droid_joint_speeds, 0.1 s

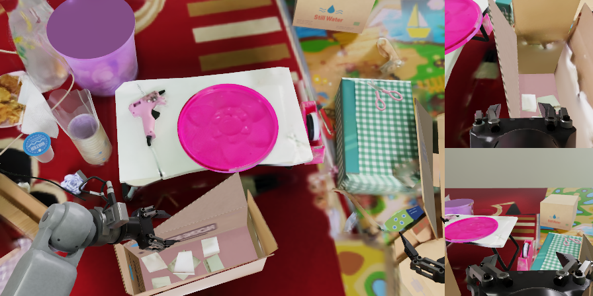R joints -102 76 77 110 23 -7 -51, 322 -439 371, 92 23 -31, 24 -97 -1, 96. L joints 51 -59 -7 -88 13 20 63, 424 84 191, 15 -62 -77, -98 -22 -2, 64. Camera 101 -5 1246, 45 -5 -89, -10 -99 0

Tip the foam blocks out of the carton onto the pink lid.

[0.00, 0.00, 0.00, 0.00, 0.00, 0.00, 0.00, 0.00, -0.05, -0.15, 0.09, 0.19, 0.06, -0.06, -0.11, 0.60]
